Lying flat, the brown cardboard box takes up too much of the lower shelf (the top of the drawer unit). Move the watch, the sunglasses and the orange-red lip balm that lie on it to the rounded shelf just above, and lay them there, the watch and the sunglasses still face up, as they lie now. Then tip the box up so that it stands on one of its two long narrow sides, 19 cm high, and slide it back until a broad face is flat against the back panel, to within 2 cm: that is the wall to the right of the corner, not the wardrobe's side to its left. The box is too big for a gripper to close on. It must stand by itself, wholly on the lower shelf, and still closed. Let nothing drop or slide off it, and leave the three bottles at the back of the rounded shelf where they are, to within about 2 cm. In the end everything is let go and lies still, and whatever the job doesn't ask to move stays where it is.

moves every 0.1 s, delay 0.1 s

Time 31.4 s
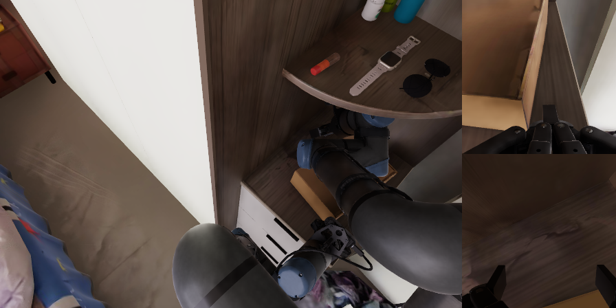C562 R583730394488592537595500531087 L587734316559560554567500426000

R511510484496500499500 L499502518500496500500
R514504487499506499500 L486502513
R513501496500513500500 L478501509501498499500
R514499501500520500500 L468500507
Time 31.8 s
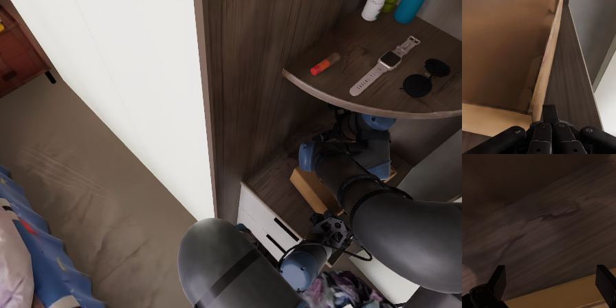C562 R587733391491593535597500525087 L584735321557560556570500429000

R515499499500522500500 L466499509502500498500
R517499496500524500500 L462500512502500498500
R518499494500526500500 L462499515503500498500
R518499491500527500500 L462500518502500498500
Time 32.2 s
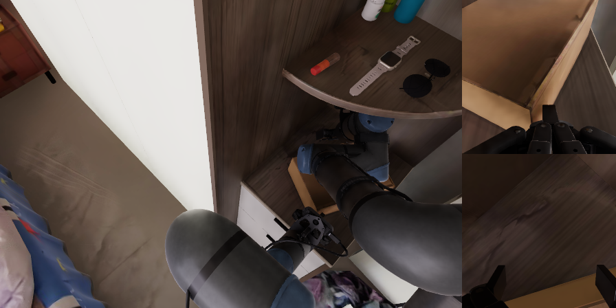C562 R593732390502593536600500495087 L571734325559557558570500429000

R517499489500527500500 L464501519502500498500
R517499485500527500500 L466501521
R516499483500527500500 L468501522502500498500
R514499481500526500500 L471500523
